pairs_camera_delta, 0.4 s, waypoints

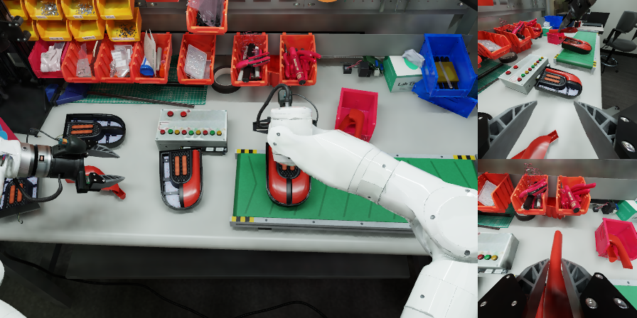R 110 -87 1043, 4 -17 98, 100 -2 -4, 20. L -295 23 996, 79 10 60, 31 79 -54, 59. Camera 965, -4 -56 -83

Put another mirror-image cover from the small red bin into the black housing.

R: position x=-66 y=+20 z=-5 rotation rx=+3.1 ry=-3.7 rz=-0.6 grip=-15 | L: position x=+0 y=+0 z=+0 grip=+1
